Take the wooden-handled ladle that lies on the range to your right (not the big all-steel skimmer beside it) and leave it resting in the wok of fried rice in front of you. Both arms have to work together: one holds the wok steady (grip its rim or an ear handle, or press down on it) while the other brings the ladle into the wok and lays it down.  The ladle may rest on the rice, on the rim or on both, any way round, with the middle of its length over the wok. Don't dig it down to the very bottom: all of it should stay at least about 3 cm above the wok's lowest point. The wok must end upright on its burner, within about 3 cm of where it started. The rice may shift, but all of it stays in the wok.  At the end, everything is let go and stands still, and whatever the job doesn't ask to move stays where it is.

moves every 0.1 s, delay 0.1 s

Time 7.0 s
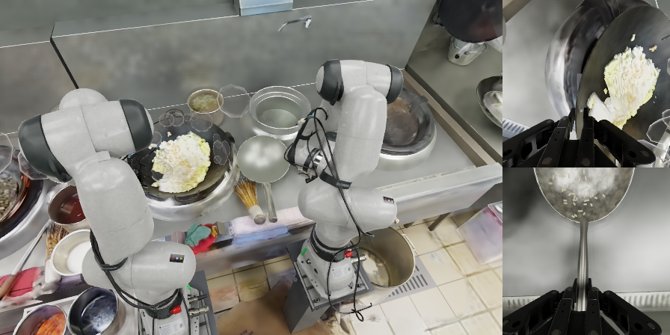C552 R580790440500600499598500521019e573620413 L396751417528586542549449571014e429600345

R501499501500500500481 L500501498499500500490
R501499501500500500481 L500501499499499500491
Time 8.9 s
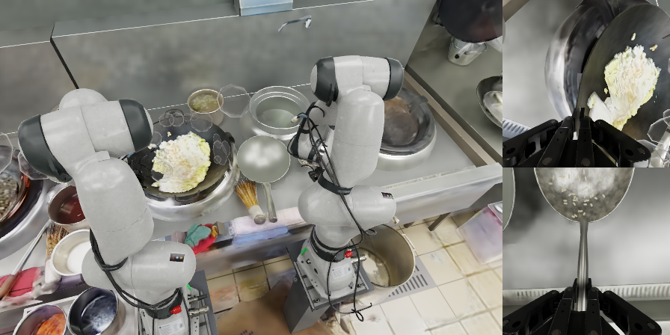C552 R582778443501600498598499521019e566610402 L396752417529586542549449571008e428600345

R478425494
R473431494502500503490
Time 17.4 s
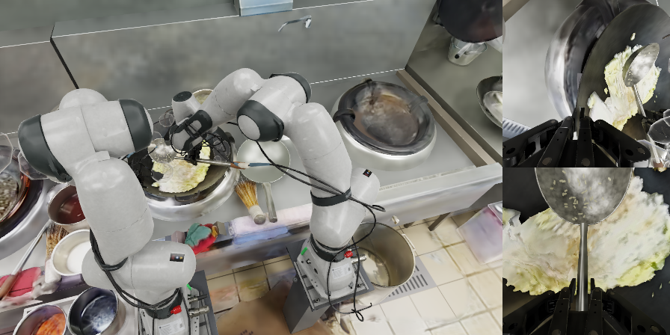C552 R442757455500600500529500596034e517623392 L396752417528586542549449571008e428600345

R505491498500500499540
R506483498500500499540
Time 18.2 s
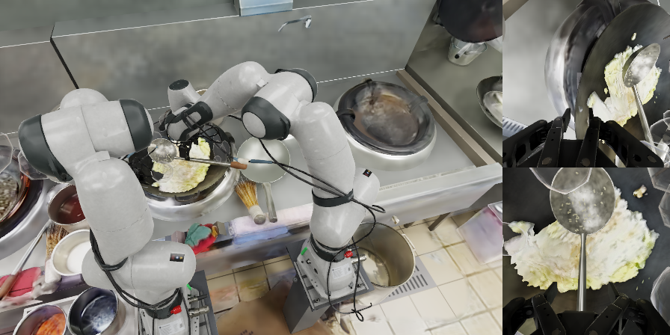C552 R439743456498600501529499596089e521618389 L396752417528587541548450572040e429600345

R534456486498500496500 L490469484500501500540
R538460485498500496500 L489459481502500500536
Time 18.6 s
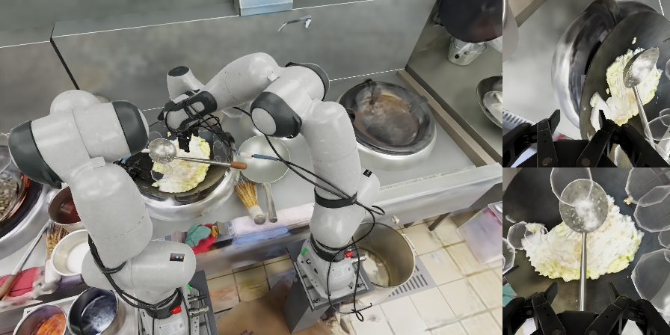C552 R442730456497600501528500596089e526612385 L392746414527588539549453573074e428598338

R530485487498500496500 L498467482503500498511
R528490489498500496500 L500474485
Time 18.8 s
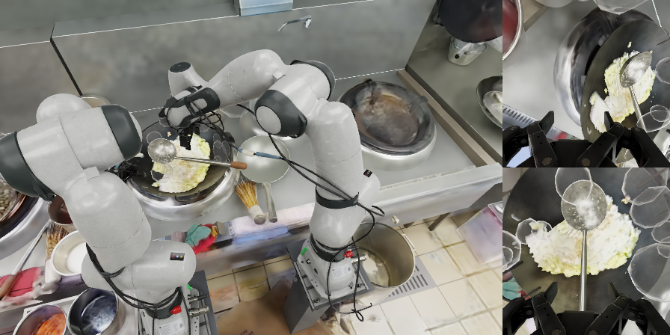C552 R444727455497600501528500596089e528609384 L391741412527588540549452573088e427596332

R525494490498500496500 L502482488
R524496491498500496500 L502486489
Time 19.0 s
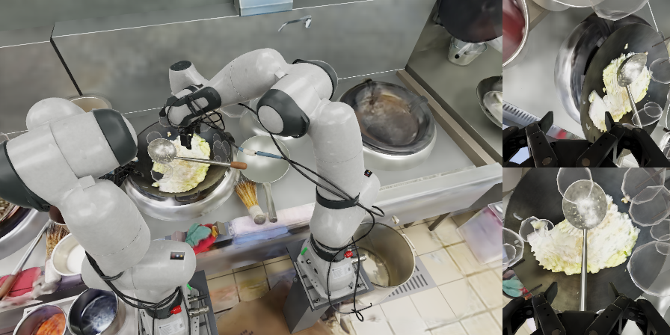C552 R445726454497600501528500596089e529609383 L390738411527587541548451573089e427595327

R522497491498500496500 L502487489
R522498491498500496500 L501487489
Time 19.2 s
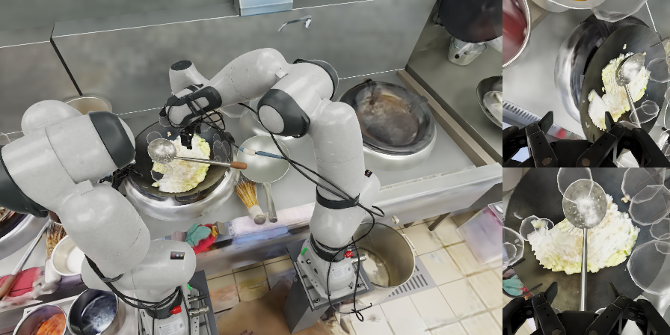C552 R445725454497600501528500596089e529608383 L390737410527587541548451573089e427594325

R521497492498500496500 L500486489
R521497492498500497500 L500486489
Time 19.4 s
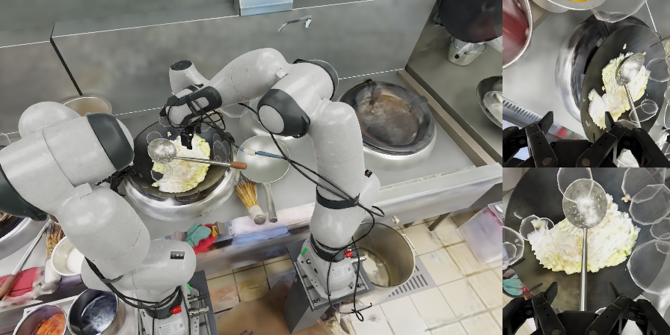C552 R445726454498600501528500596089e529608383 L390736410527587541548451573089e427594323

R518497494 L501487490
R513497496 L502490491
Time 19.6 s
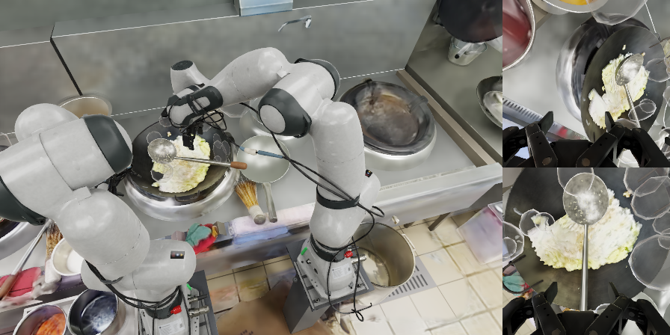C552 R448725453499600499528501596089e530608382 L389734409527587541548451573089e427594321

R508498497 L503492492
R502499498 L504494493
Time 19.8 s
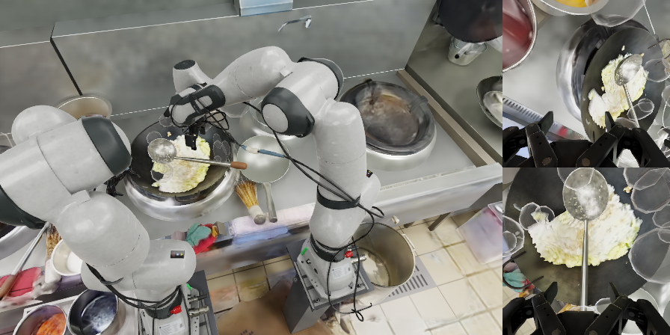C552 R450725453500600499529501596089e532607382 L389733409526587541548451573089e427593320

L503496493
R498502501 L503496493
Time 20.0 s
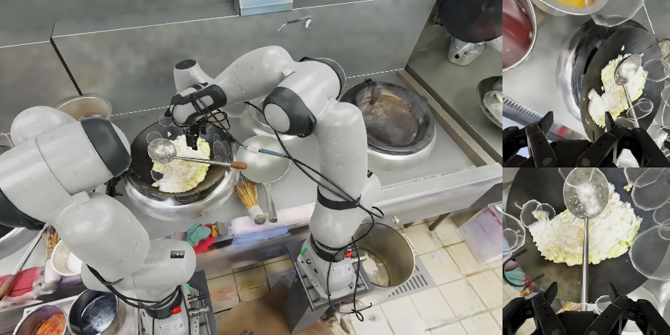C552 R451724452500600499528501596089e532606381 L389733409527587541548451573089e427593319

R497502501 L503496494
R497502502 L503496495
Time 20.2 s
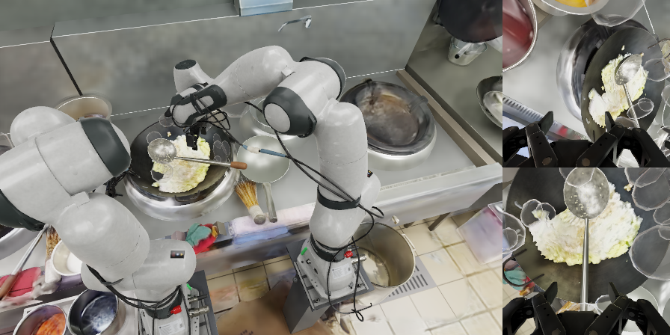C552 R451724452500600499528501596089e532606381 L389733408527587541548451573089e427593319

R498502502 L504496497
R498502502 L504497499
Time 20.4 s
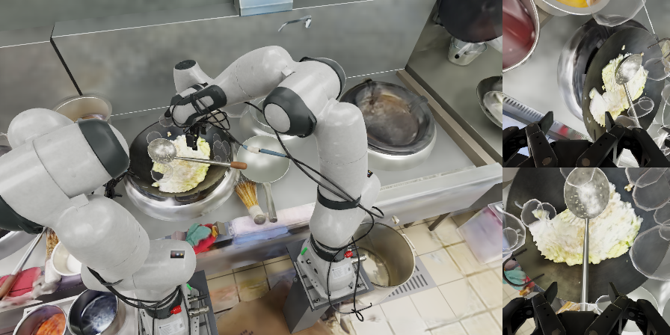C552 R451724452500600499528501596089e532606381 L389733407527587541548451572089e427593318

R498502502 L504498500
R498502502 L503500501
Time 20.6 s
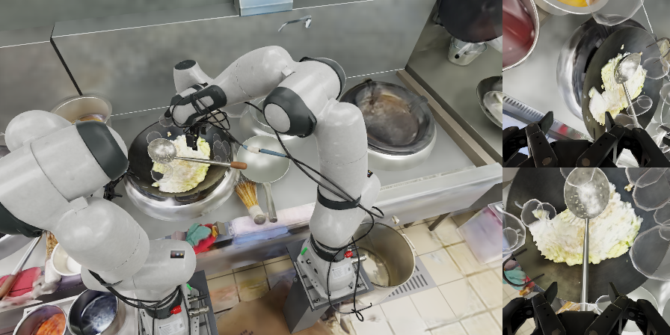C552 R451724452500600499528501596089e532606381 L389732407527587542548450572089e427593316

R498502502
R498501502
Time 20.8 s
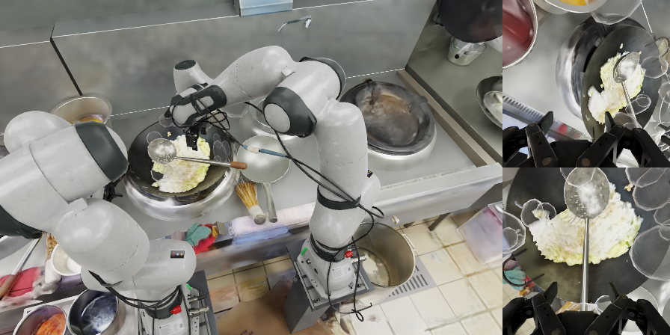C552 R451725452500600499528501596089e532606381 L390732407528586542548450572089e427593316

R498501502
R497500502
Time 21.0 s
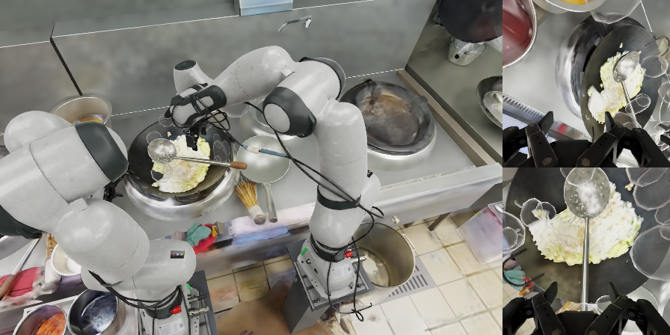C552 R451725452500600499528501596089e532606381 L390732407528586542548450571089e427593316

R497500502 L498501501
R497499503 L498501501
R498499502 L498501501
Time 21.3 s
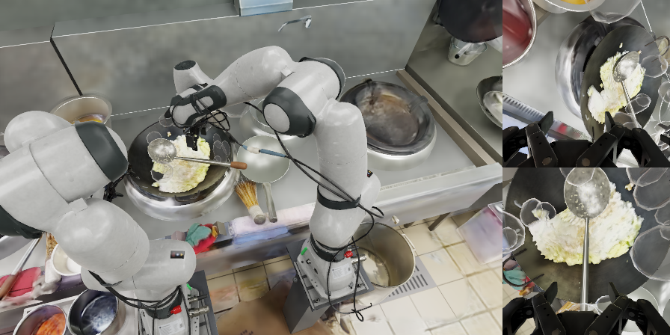C552 R451725452500600499528501596089e532606381 L390732407528586542548450571089e427593316

R498500502
hold
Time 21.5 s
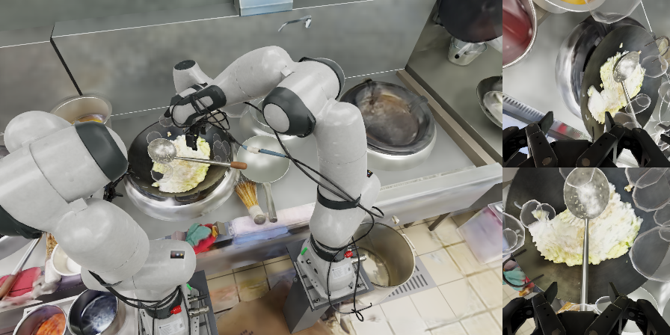C552 R451725452500600499528501596089e532606381 L390732407528586542548450572089e427593316

hold
hold
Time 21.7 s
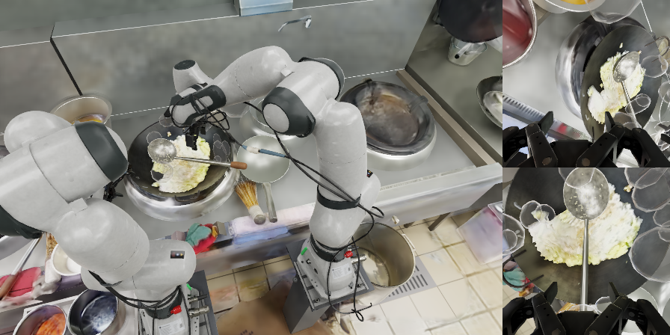C552 R450725452500600499528501596089e532606382 L390732407528586542548450572089e427593316

hold
hold
hold
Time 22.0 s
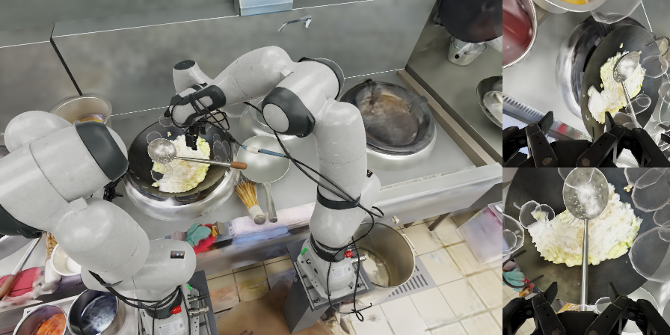C552 R450725452500600499528501596089e532606382 L390732407528586542548450572089e427593316

hold
hold
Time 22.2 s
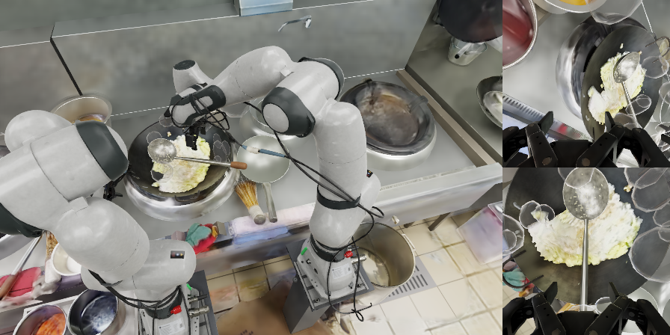C552 R450725452500600499528501596089e532606382 L390732407528587542548450572089e427593317

hold
hold
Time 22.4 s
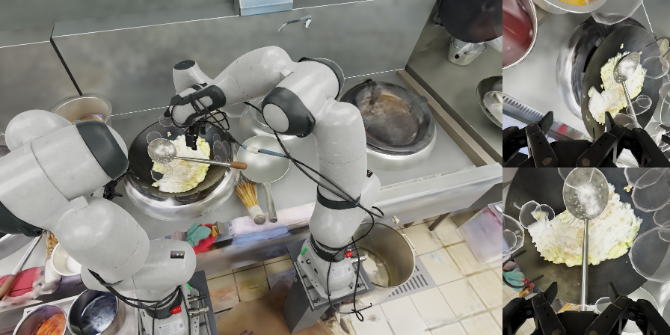C552 R450725452500600499528501596089e532606382 L389732407528587541548450572089e427593317

hold
hold
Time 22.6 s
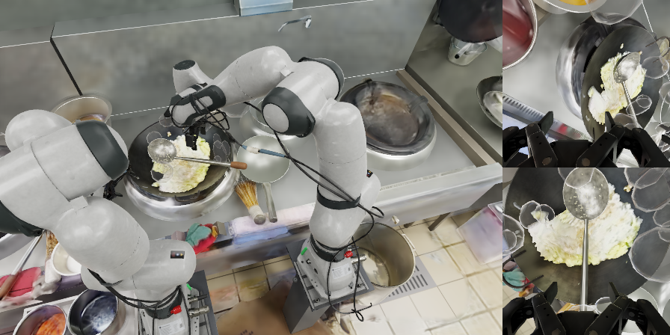C552 R450725452500600499528501596089e532606382 L389732407528587541548450572089e427593317

hold
hold
